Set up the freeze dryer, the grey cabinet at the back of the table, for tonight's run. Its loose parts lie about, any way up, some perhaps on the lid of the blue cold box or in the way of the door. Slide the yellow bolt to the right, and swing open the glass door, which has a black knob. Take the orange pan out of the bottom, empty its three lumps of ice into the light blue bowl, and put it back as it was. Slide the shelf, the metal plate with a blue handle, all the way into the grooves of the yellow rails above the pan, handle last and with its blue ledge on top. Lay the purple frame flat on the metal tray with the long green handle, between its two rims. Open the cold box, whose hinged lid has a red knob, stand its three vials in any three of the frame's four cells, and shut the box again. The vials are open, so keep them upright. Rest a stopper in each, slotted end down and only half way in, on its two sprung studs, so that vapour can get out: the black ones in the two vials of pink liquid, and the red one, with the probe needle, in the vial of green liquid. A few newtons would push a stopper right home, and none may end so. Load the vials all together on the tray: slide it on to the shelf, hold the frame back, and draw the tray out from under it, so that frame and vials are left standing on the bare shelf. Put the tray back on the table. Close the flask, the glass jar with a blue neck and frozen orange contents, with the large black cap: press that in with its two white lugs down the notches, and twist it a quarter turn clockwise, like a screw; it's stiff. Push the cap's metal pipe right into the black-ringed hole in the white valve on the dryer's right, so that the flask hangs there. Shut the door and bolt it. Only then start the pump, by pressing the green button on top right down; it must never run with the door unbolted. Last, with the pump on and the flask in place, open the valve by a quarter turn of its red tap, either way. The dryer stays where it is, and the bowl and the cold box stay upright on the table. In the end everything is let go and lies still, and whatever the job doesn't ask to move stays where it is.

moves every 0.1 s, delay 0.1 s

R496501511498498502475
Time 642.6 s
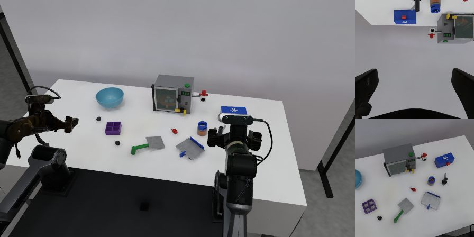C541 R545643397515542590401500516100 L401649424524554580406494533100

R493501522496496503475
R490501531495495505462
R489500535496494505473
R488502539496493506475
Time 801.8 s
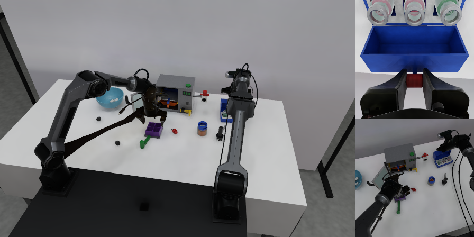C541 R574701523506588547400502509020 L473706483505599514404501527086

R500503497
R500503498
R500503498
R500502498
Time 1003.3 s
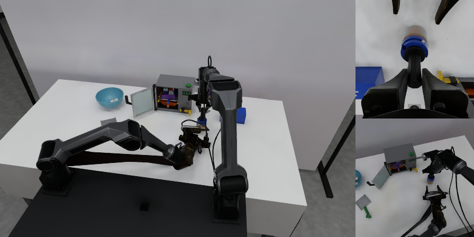C541 R532692485503598519401500516018 L527711469537525590409492540067

R500495504
R500497503
hold
hold
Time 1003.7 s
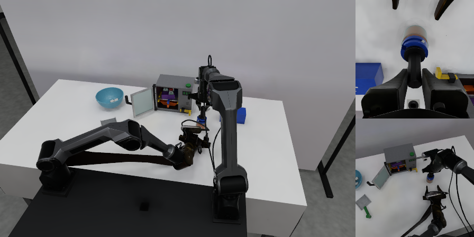C541 R531691486503598521401500515018 L527711469537525590409492540067

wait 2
R500500501501493500490
R499500503502486501490
R500501504503481500490
R499503504503479500490
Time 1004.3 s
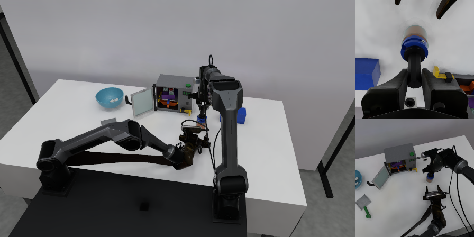C541 R531690488500597523400499503018 L527711469537525590409492540067

R499503504504479500490
R499504503504478500490
R499505503504479499490
R499505503504479499490
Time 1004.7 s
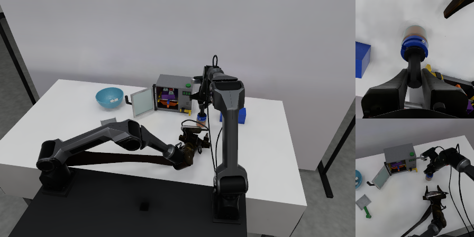C541 R531690490494596528402500479018 L527711469537525590409492540067

R500505506504480499490
R501506508504482499490
R501506507502488499490
R501506508501494500490
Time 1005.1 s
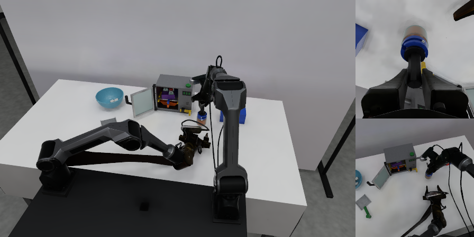C541 R532690492489594531409503459018 L527711469537525590409492540067

R501505508
R501505508
R501506507
R501507505
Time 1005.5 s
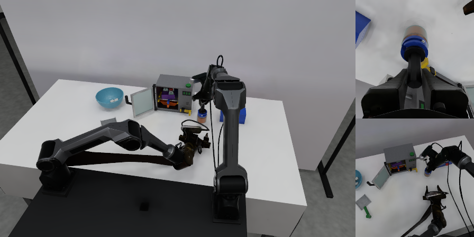C541 R532689497488593534410504458018 L527711469537525590409492540067

R500507501497499500490
R500507498497499500490
R500507496497500500490
R500507496497500500490
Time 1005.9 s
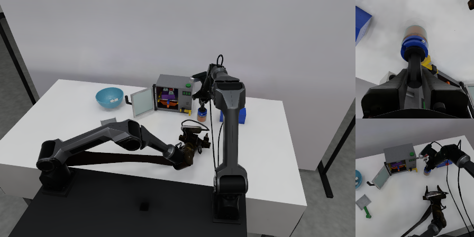C541 R532690498488593534410504457018 L527711469537525590409492540067

R500507496497500500490
R500507496497500500490
R500506496497500500490
R500504497
R500502498
